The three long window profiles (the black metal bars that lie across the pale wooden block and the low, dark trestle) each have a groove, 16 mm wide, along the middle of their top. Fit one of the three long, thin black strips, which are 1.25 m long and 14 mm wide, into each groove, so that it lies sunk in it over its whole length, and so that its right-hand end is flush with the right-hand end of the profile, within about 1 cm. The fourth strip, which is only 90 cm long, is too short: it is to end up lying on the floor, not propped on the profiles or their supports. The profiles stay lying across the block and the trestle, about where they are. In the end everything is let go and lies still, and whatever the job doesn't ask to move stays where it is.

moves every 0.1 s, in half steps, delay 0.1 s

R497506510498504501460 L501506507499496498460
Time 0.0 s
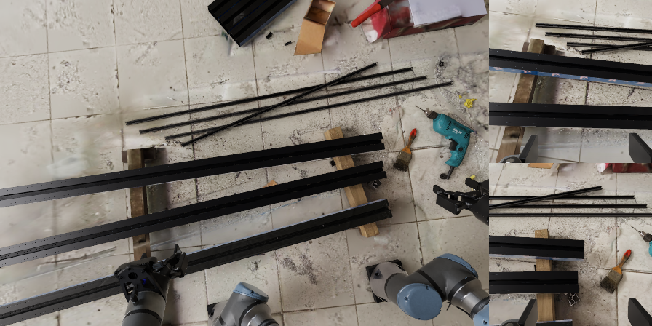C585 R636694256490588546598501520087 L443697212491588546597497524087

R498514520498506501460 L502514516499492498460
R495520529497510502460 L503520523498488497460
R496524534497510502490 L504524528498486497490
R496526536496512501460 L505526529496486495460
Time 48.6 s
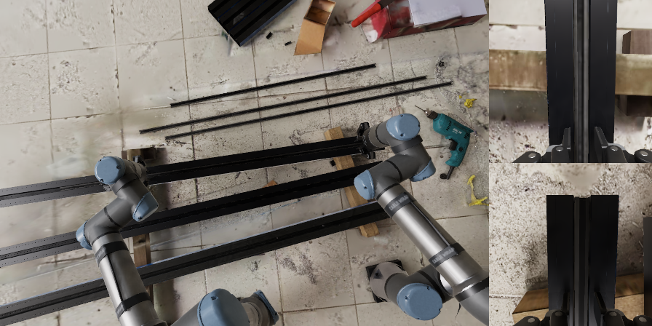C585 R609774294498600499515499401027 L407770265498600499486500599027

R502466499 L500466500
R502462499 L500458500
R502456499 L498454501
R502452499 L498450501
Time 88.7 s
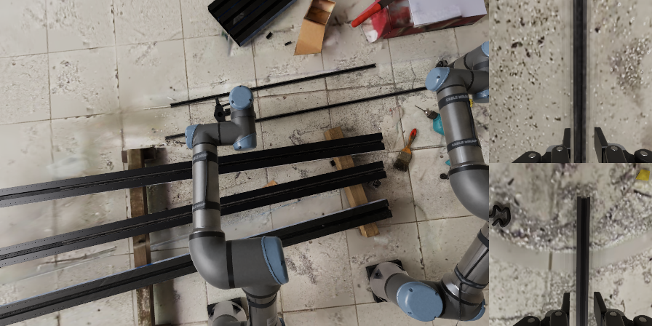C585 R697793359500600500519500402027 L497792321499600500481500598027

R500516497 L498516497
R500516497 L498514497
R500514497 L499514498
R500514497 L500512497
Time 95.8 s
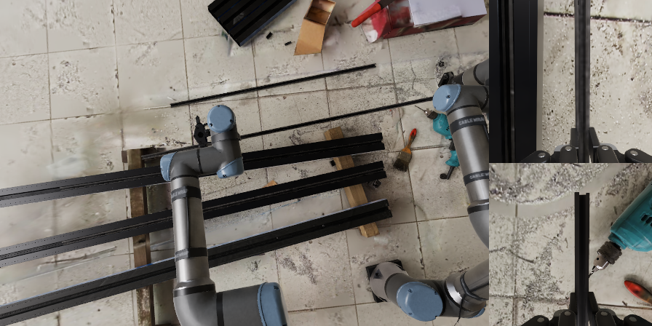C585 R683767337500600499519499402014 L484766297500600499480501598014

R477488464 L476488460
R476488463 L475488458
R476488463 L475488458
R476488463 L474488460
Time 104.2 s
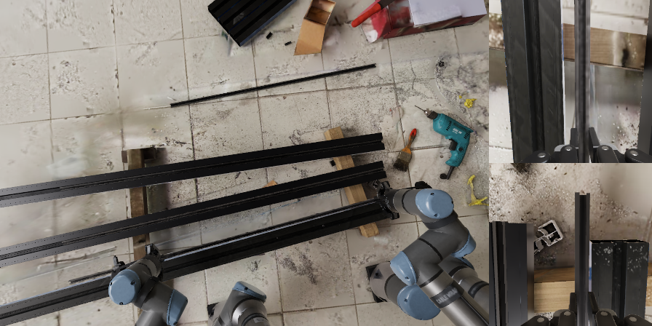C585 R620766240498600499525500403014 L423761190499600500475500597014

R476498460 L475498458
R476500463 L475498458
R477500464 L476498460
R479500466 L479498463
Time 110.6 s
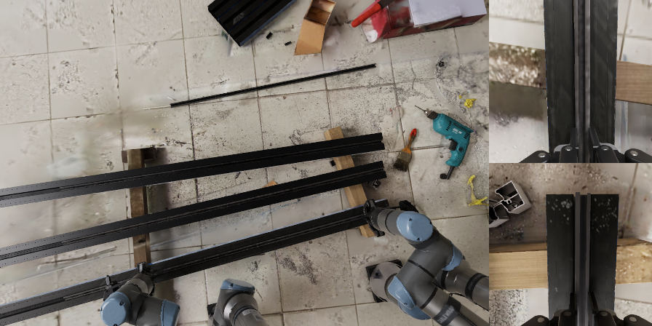C585 R612774226498600500526500403014 L415770174498600500475500597014

R500500500499500498518 L500500500500498500517
R500500500499500498518 L500500500500500500517
R500500500500500500518 L500500500500500500517
R501500502500500500508 L502500499500500500516
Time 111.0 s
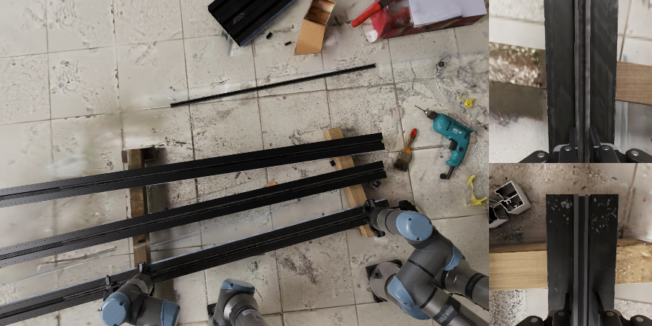C585 R612774226498600499526500403027 L414770174498600500475500597022

hold
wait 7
R499488498 L498488501
R499476498 L498476501
R499476498 L498476501
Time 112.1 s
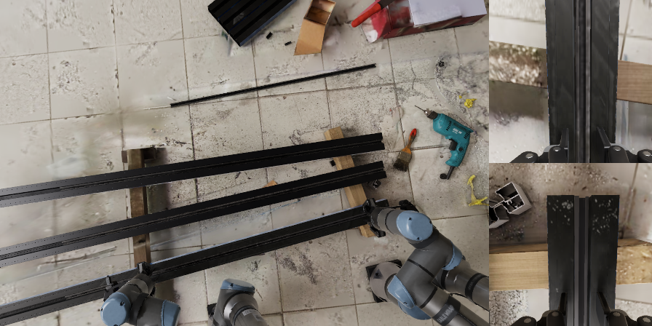C585 R612773226498600499526500403032 L415770174499600500475500597031

R499468498500500500540 L497466502500500500540
R499464498500500500540 L498462501500500500540
R500458500500500500540 L498456501500500500540
R500454500500500500540 L498452501500500500540
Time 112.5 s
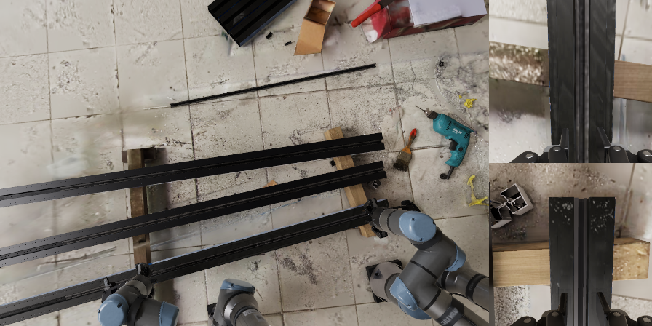C585 R612769226498600499525500403046 L415766174499600500475500597039

R500452500500500500540 L498450501500500500540
R502450499500500500527 L498448501500500500535
R502450499500500500516 L498448501501500502521
R502458499500500500516 L498454501501500502517
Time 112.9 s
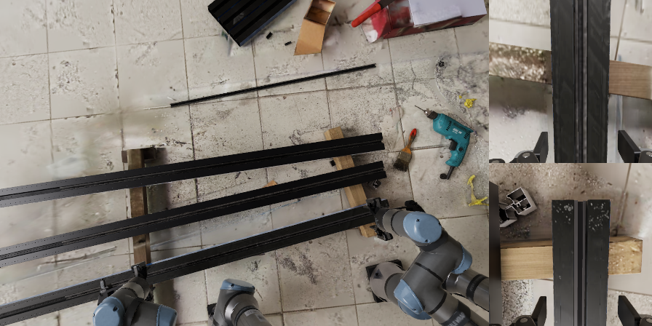C585 R612764226498600499525500403079 L415761174499600500475500597073

R502458499 L498454501501500502513
R500456500 L498454501
R500454500 L498452501
R500452500 L498450501
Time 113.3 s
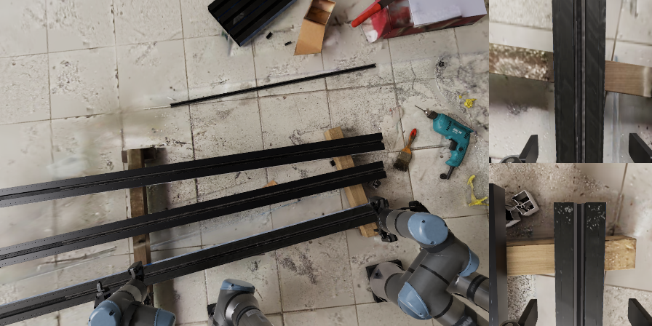C585 R612758226498600499525500403087 L415755174499600500475500597087

R500450497 L498450501
R500450497 L498448501
R500450497 L498448501
R500458500 L498456501
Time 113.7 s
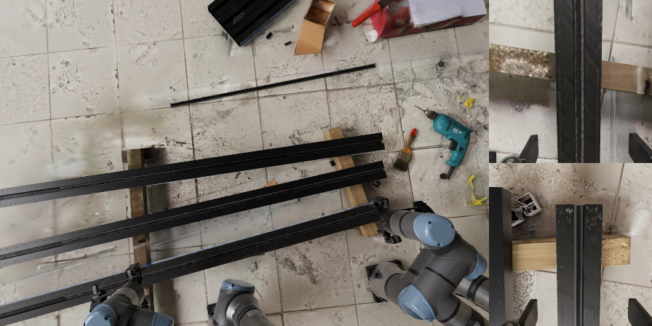C585 R612752226498600499525500403087 L415749174499600500475500597087

R500470500 L498468501
R500480500 L497478500
R500490500 L497488500
R502494499 L497492500
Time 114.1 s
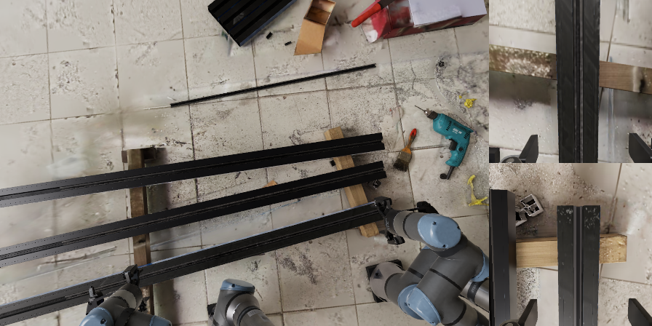C585 R612749226498600499525500403087 L415745174499600500475500597087

L498494501
L498496501
L498496501
hold
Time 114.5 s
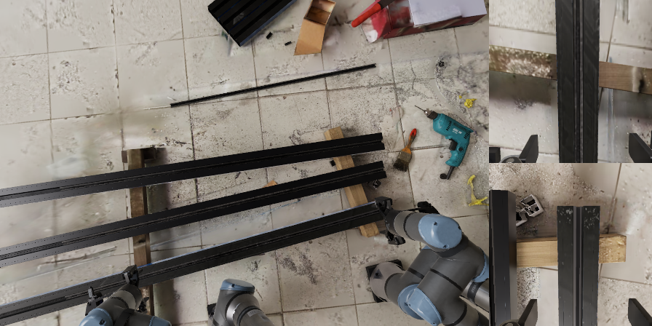C585 R612749226498600499525500403087 L415745174499600500475500597087

hold
hold
hold
hold
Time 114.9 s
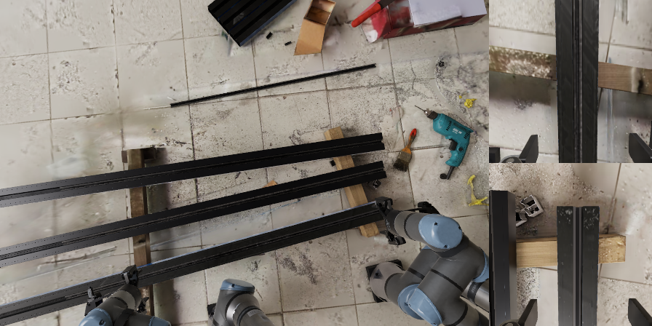C585 R612749226498600499525500403087 L415745174498600500475500597087

hold
hold
hold
hold
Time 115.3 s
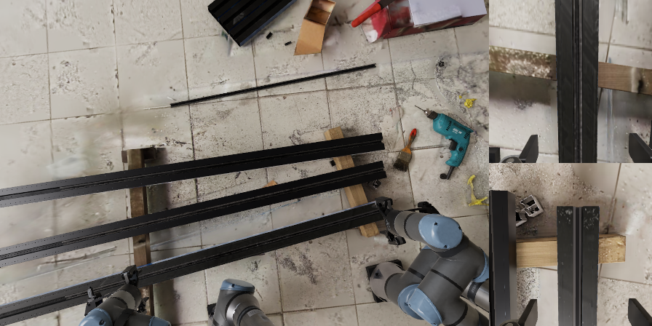C585 R612749226498600499525500403087 L415745174498600500475500597087

hold
hold
hold
hold
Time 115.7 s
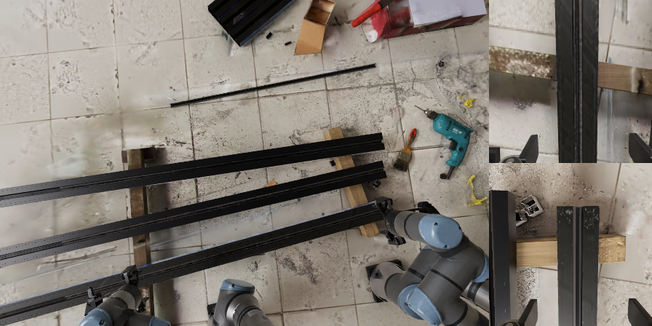C585 R612749226498600499525500403087 L415745174498600500475499597087

done
